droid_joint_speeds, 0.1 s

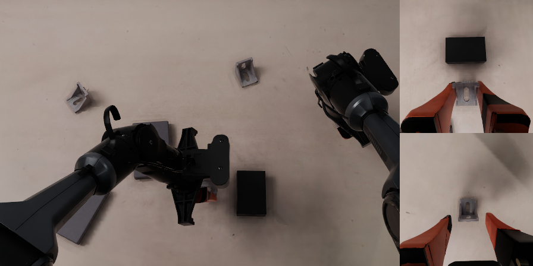R joints 14 123 -86 -24 57 90, 428 -267 56, 14 -31 -94, -91 -42 0, 57. L joints -35 115 -69 -42 43 91, 293 -14 51, -4 -50 -87, -100 4 2, 35. Camera 60 5 899, 37 0 -93, -1 -100 0

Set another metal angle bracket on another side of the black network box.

[-0.06, 0.13, 0.06, -0.07, -0.20, 0.05, 0.44, 0.00, 0.13, 0.06, -0.17, -0.13, 0.22, 1.00]
